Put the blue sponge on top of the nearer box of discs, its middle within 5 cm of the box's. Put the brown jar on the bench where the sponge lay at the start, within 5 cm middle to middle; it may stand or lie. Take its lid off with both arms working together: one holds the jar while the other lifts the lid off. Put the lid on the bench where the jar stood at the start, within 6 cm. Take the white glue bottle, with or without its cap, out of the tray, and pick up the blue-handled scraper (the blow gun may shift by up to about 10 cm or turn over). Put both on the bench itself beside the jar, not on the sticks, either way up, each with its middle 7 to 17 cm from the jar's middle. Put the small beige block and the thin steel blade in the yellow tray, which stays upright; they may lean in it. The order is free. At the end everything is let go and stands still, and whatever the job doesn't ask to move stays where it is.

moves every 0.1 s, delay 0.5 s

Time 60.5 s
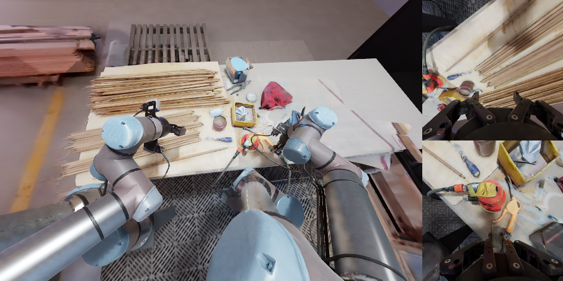C567 R595662312500600500561500579021 L470640327519582554406500534087

R451502591501469500490
R452507587501470500490
R459516574500475500490
R465524563500479500490
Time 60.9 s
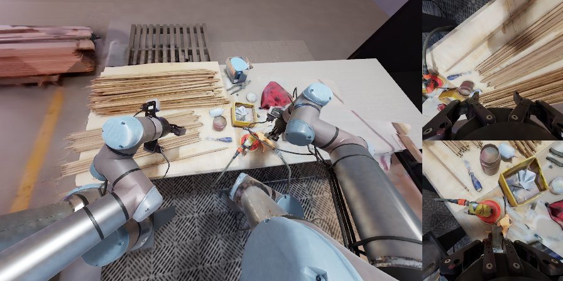C567 R586656329500600499544501590021 L470640327519582554406500534087

R474536546500485500490
R482545532500490500490
R489549521501494500490
R493551513501497500490
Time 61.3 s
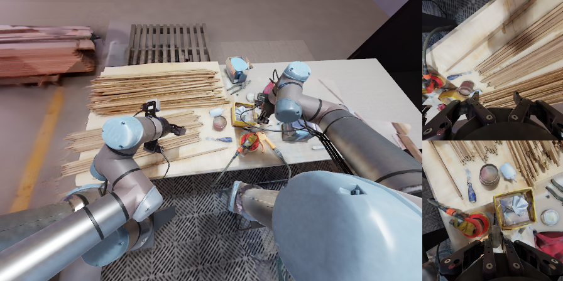C567 R575657350500600499519501598021 L470640327519582554406500534087

R496545507
R497538503
R498528501
R499520500
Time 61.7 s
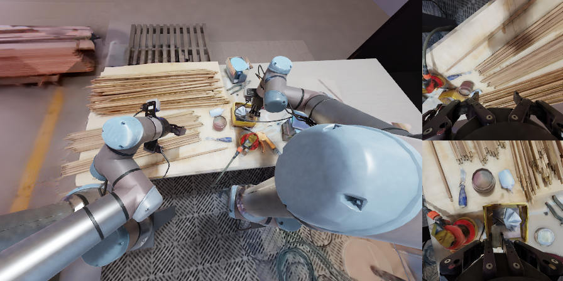C567 R569665361500600499508501600021 L470640327519582554406500534087

R499513500
R500507500
R500504500500500500514
R500501500500500500511
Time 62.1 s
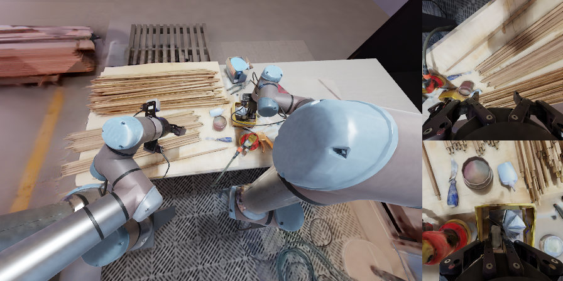C567 R568676363500600500506500600021 L470640327519582554406500534087

R500501500500500500511
R500500500500500500511
R500500500500500500511
hold
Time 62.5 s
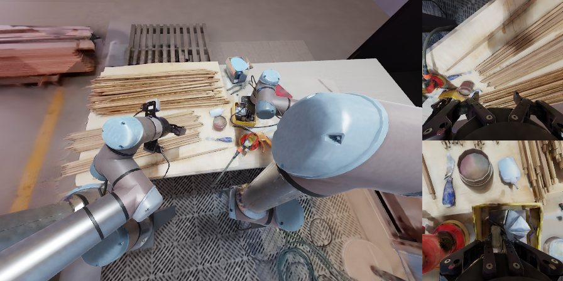C567 R568678363500600500506500600021 L470640327519582554406500534087

hold
hold
hold
R500493500
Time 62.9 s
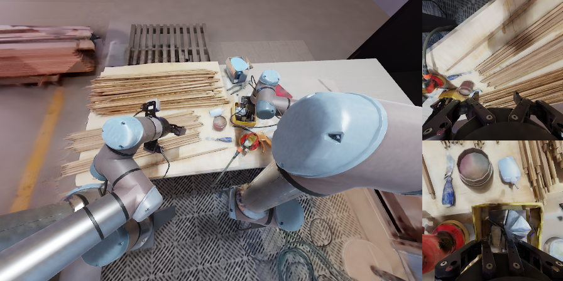C567 R568679363500600500506500600032 L470640327519582554406500534087

R500485500
R500465500
R500446501
R501430500
R503419499
R508411497500500500540
R513407495500500500540
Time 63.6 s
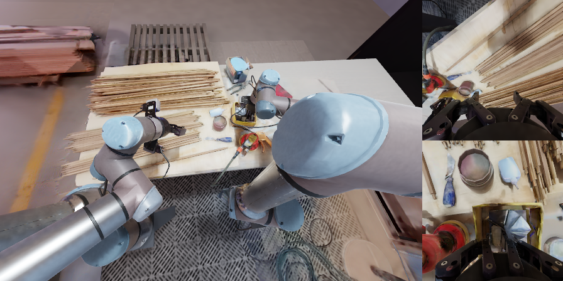C567 R568677362500600500506500600032 L470640327519582554406500534087

R520405492500500500540
R524403490500500500540
R526410489500500500540
R525417489500500500532
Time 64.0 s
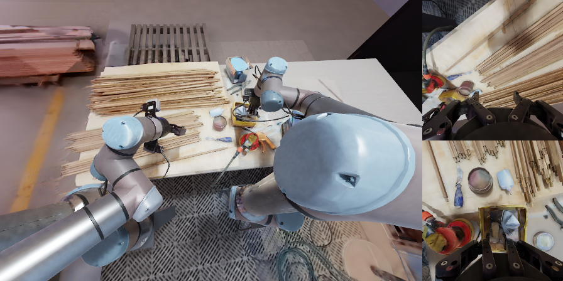C567 R568660363500600500506500600032 L470640327519582554406500534087

R521435490500500500518
R517450492501500500515
R511467495501500500512
R507480497
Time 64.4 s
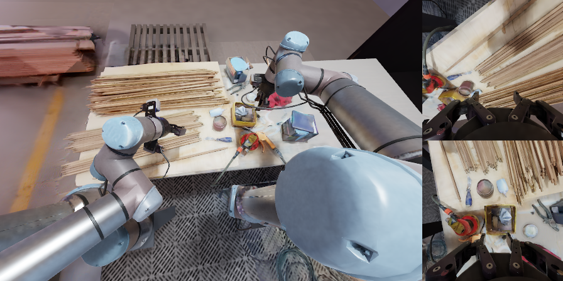C567 R572641361500600499506501600062 L470640327519582554406500534087

R504488499
R502494499
R501496500
R501497500
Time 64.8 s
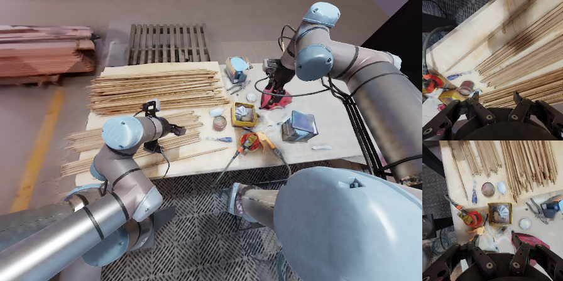C567 R578623359500600499506501600087 L470640327519582554406500534087

R501498500
hold
hold
hold
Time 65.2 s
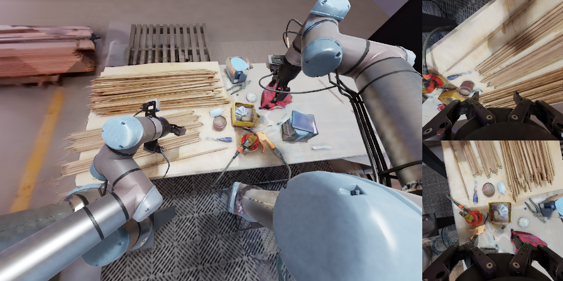C567 R578621358500600500506500600087 L470640327519582554406500534087

hold
hold
hold
hold
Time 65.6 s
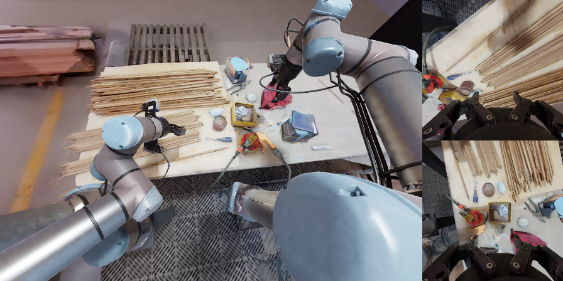C567 R579620358500600500506500600087 L470640327519582554406500534087

hold
hold
hold
hold
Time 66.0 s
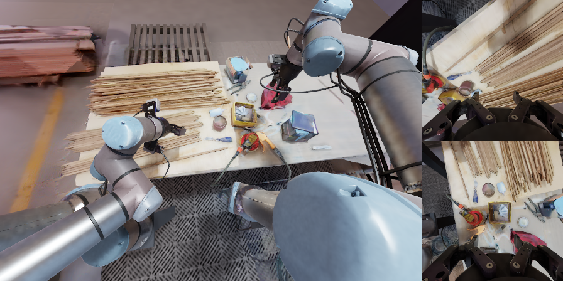C567 R579620358500600500506500600087 L470640327519582554406500534087

hold
hold
hold
hold
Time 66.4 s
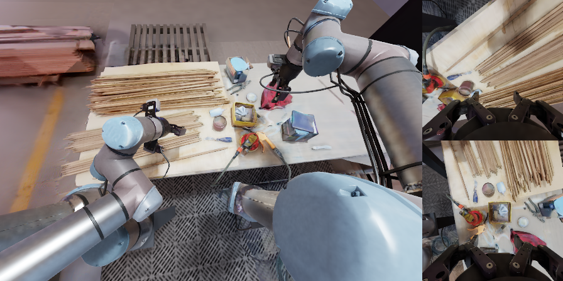C567 R579620358500600500506500600087 L470640327519582554406500534087

done
